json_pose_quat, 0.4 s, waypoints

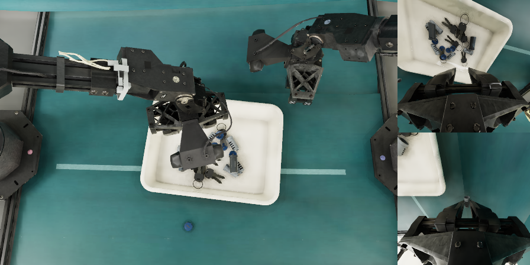R 168 -202 52, 0 -1 -100, 99 -10 0, 14. L 57 32 76, 1 0 -100, -22 98 0, 35. Camera -179 -3 797, 29 2 -96, 2 -100 -2
{"right": {"position": [0.168, -0.202, 0.052], "rotation": [0.005, 0.742, 0.670, -0.006], "gripper": 0.014}, "left": {"position": [0.057, 0.032, 0.076], "rotation": [0.004, -0.109, 0.994, 0.000], "gripper": 0.035}}

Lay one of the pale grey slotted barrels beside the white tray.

{"right": {"position": [0.170, -0.203, 0.050], "rotation": [0.004, 0.745, 0.667, -0.007], "gripper": 0.007}, "left": {"position": [0.055, 0.036, 0.064], "rotation": [0.001, -0.110, 0.994, 0.011], "gripper": 0.036}}
